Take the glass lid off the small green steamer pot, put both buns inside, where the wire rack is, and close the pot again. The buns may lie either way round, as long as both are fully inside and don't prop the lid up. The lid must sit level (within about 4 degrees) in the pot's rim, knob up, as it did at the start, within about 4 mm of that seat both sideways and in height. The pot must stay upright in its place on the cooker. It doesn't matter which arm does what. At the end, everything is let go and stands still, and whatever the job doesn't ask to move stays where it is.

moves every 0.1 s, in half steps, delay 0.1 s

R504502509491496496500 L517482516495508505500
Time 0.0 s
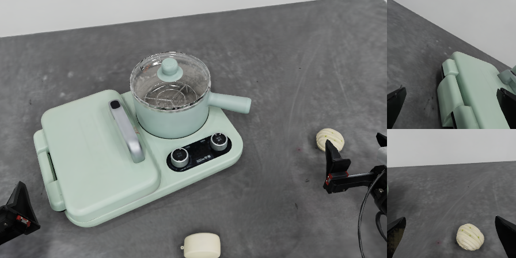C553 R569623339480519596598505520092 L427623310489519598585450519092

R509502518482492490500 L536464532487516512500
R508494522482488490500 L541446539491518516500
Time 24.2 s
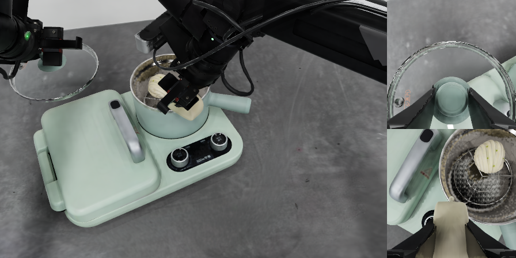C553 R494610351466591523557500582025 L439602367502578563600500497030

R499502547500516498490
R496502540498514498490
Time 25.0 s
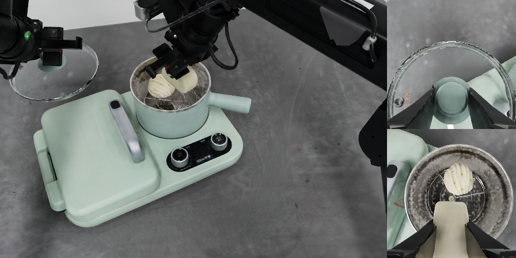C553 R492609365469591528568500573025 L439602367502578563600500497030

R502506519500508498490
R502506519500508498490
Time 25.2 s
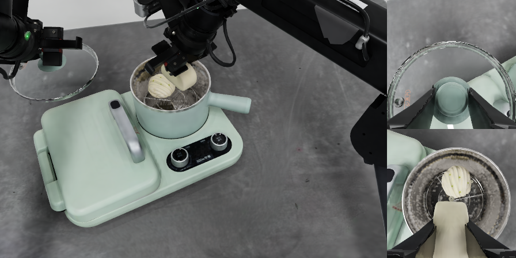C553 R492609366470591528569501572025 L439602367502578563600500497030

R501506515500506498490
R502508509
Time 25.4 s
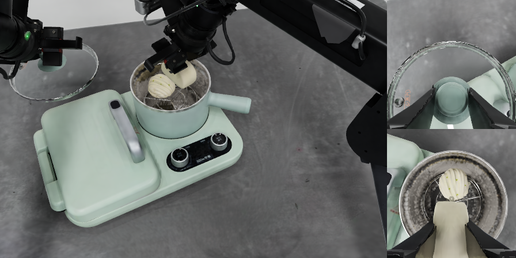C553 R492609367470591529570501572025 L439602367502578563600500497030

R503506505
R501506504
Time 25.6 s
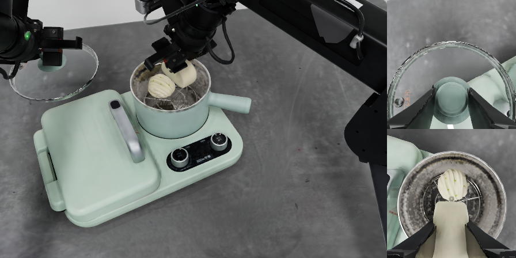C553 R492609368470591529570501571025 L439602367502578563600500497030

R501506504
R501506504
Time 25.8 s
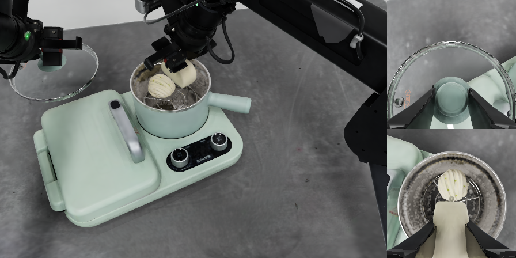C553 R492609368470591529570501571025 L439602367502578563600500497030

R502504502
hold
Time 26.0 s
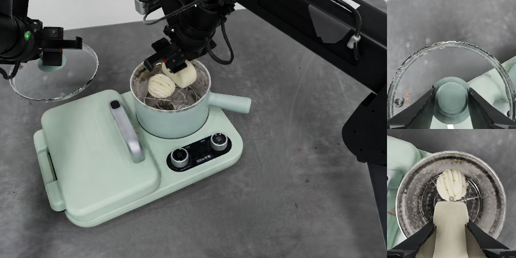C553 R492610368471591529571500571025 L439602367502578563600500497030

hold
hold
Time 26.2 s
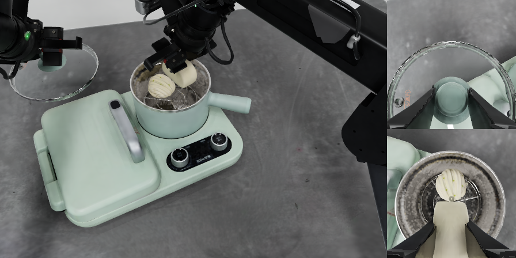C553 R492610368471591529571500570025 L439602367502578563600500497030

R500530500496500497490
R500556500495500495490
R500562500495500495490
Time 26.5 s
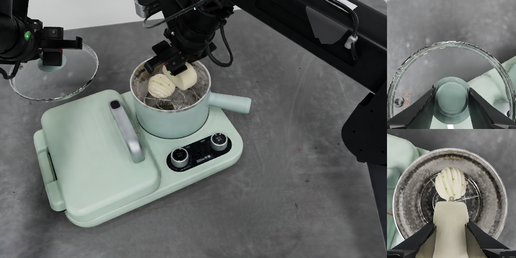C553 R492613368473592528571500570025 L439602367502578563600500497030

R497534504
R497526505
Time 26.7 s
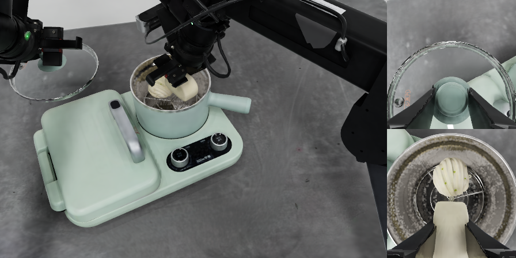C553 R493619367475593526571500570025 L439602367502578563600500497030

R497526504
R500526502
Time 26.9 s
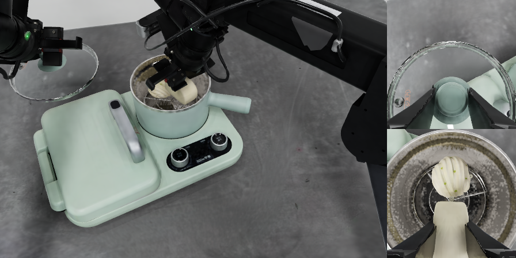C553 R493623368475594525571500570025 L439602367502578563600500497030

R497516504
R497510505502500502490
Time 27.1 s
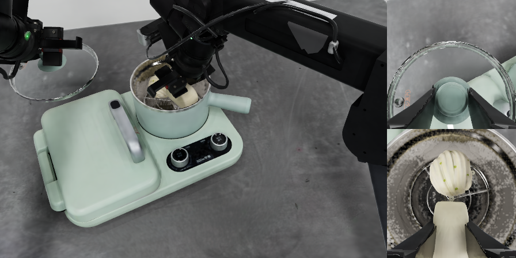C553 R493625367475593525571500570025 L439602367502578563600500497030

R497508504
R498512502
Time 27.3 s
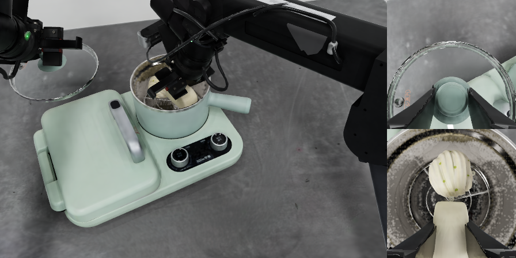C553 R492626368475593526571500570025 L439602367502578563600500497030

R498516502
R498514502
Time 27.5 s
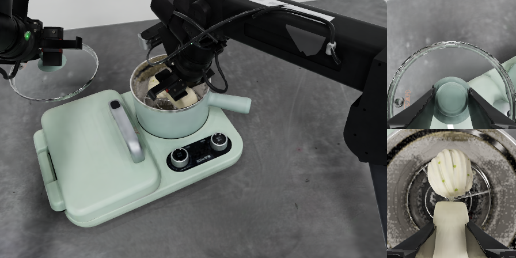C553 R493627368475593526571500570025 L439602367502578563600500497030

R498508502
hold
